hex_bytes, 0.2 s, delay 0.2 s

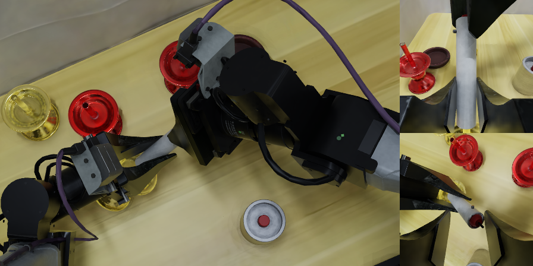R -17 763 197, -73 61 31, 59 34 73, 46. L -51 830 178, 89 -6 46, 46 0 -89, 24. Camera 958, 0 97 23, 100 0 0

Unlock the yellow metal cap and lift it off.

8307B27FE7FC7F97F379B8257FF8007FF8127FDCB6
